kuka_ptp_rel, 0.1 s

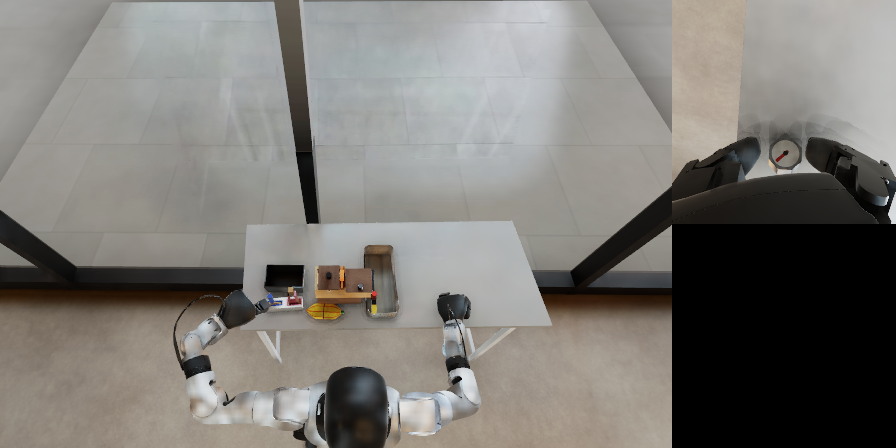R joints -15 -49 28 22 -65 14 -5, 330 -324 14, 9 -39 -92, 96 28 -3, 37, tips -21 76 125, -20 121 117, -53 60 56. L joints 9 82 14 20 27 -67 10, 241 282 174, 30 -12 -95, 48 -84 25, 47, tips 4 55 129, 5 110 133, 42 40 58. Camera -97 22 1204, 53 4 -85, 5 -100 -1

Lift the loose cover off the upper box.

R: PTP_REL {A1 0.51, A2 -1.53, A3 -0.78, A4 -3.06, A5 0.44, A6 0.30, A7 2.07}
R: GRIP(43.9)
L: GRIP(44.0)
